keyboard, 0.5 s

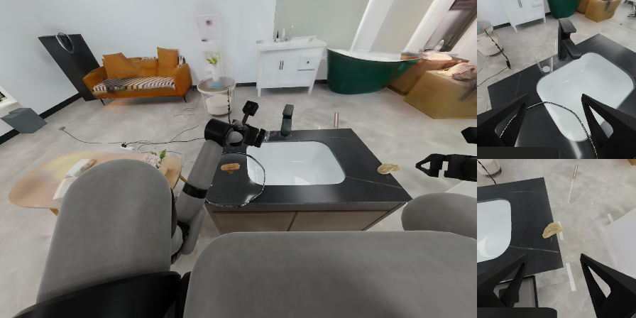R 620 399 321, 15 74 66, 98 0 -21, 89. L 44 374 506, 48 55 68, 81 1 -58, 89. Base. Camera 554, -3 72 70, 100 5 0

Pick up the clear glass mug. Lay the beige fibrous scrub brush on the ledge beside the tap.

B 24 6 -0.1
